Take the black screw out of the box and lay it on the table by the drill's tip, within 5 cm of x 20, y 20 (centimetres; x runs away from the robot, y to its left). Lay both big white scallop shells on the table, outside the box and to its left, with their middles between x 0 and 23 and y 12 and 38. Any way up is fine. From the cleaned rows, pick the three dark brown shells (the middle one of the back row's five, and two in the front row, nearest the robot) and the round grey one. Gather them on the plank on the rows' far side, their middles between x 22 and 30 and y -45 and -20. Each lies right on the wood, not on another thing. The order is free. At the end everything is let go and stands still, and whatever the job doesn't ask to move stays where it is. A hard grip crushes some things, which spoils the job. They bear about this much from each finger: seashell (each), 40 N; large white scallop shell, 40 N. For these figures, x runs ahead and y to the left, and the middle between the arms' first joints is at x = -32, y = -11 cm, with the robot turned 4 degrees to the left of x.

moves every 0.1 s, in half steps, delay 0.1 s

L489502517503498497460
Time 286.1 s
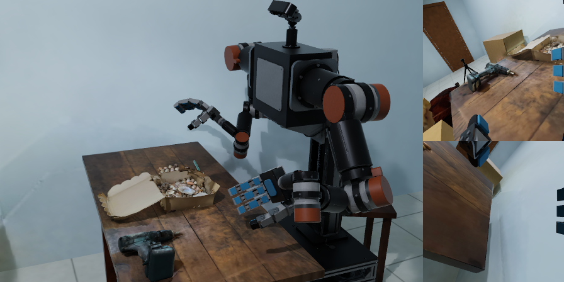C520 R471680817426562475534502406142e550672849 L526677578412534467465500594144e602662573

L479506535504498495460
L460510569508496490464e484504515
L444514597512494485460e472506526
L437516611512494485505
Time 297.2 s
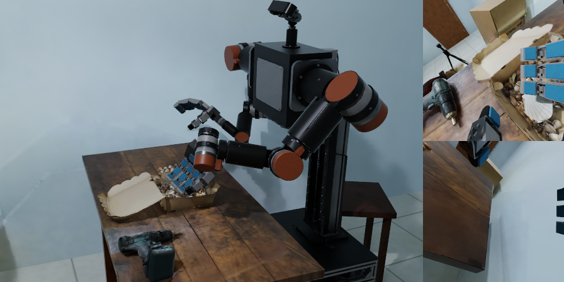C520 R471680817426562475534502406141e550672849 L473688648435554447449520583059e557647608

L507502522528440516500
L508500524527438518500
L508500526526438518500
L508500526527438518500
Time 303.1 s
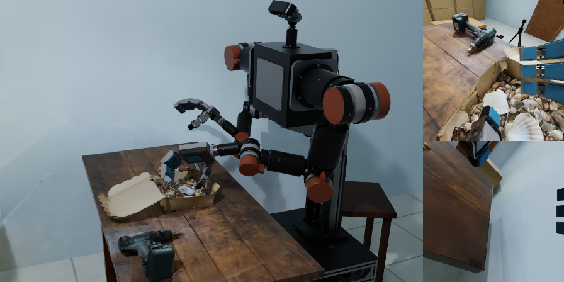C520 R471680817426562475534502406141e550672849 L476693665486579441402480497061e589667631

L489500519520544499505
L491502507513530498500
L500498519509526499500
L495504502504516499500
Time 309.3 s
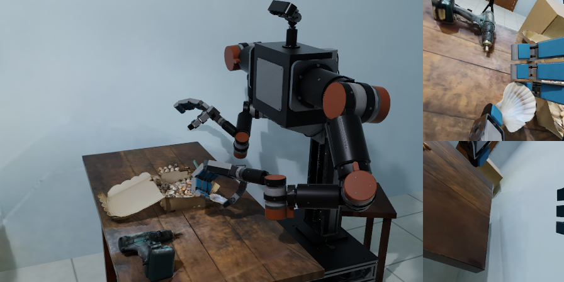C520 R471680817426562475534502406141e550672849 L504695629468588464409482537030e608658572

L501554503
L501540503
L500524500
L500512500
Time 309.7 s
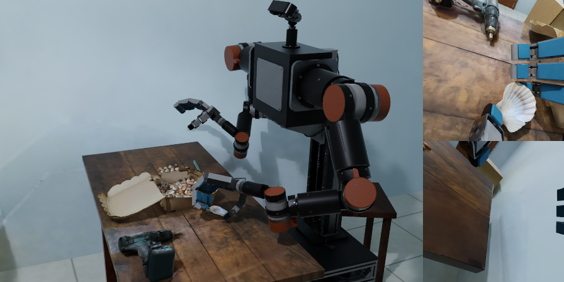C520 R471680817426562475534502406141e550672849 L504706629469588465409482537030e610663578

L500504500
hold
hold
hold
L500500500500500500540
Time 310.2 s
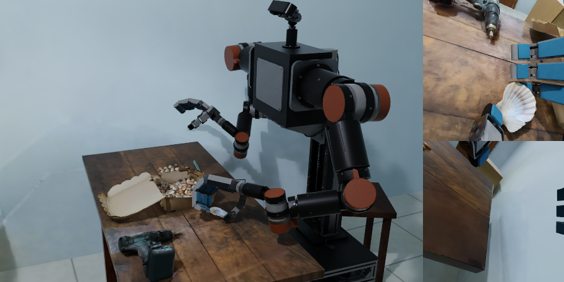C520 R471680817426562475534502406141e550672849 L504706629469588465409482537030e610663579

L500500500500500500540
L500500500500500500524
L500500500500500500509
L500500500500500500505
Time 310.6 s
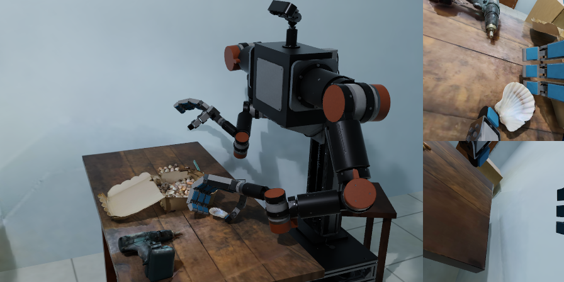C520 R471680817426562475534502406141e550672849 L504706629469588465409482537068e610663578

hold
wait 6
L500482500500500500508
L500466500500500500508
L498438499499502502505
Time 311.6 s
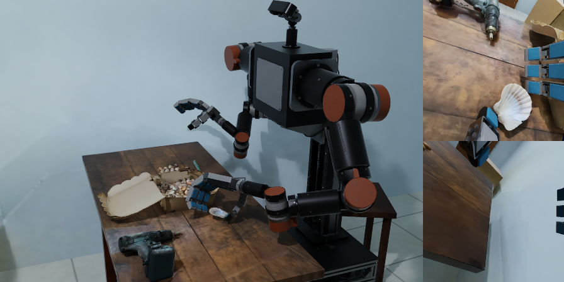C520 R471680817426562475534502406141e550672849 L504702629469588465409482536076e609661575

L497412501
L488432509491500495500
L479460518484498490500
L473464522482500491500
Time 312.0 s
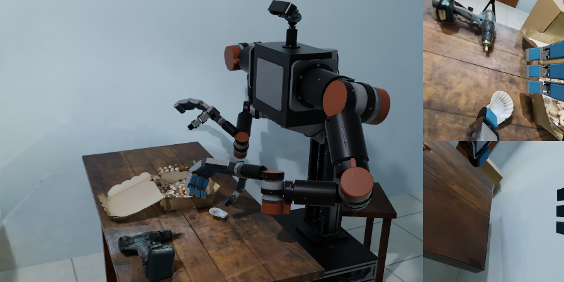C520 R471680817426562475534502406141e550672849 L503690630473588462408487536077e602653568

L473462522484500492500
L462472529476500489500
L454484539472500484500
L448482543470500483500
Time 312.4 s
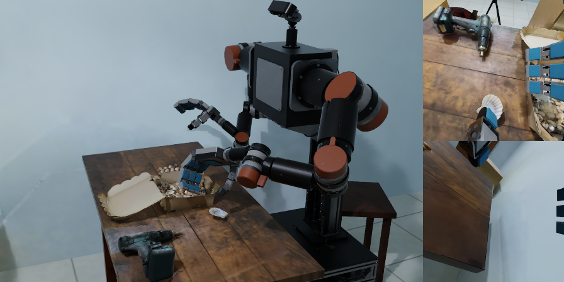C520 R471680817426562475534502406141e550672849 L497685637483584449407503536078e582640566

L450482546470500483500
L454484545474500484500
L459488543476500485500
L478492526486500491500
